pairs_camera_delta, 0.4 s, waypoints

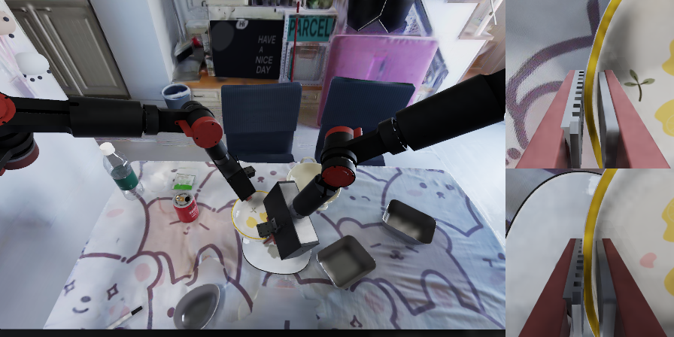R 38 173 597, -33 57 76, -25 -82 51, 5. L -18 75 680, 33 62 71, 49 53 -69, 7. Base. Head 0 49. Camera 671, 0 -66 -75

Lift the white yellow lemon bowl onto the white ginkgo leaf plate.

R: position x=+18 y=+19 z=+4 rotation rx=+0.0 ry=+0.0 rz=+0.1 grip=-5 | L: position x=+18 y=+20 z=+4 rotation rx=+0.1 ry=+0.0 rz=-0.1 grip=-6 | base forward=+0 left=+0 turn_left=+0.0
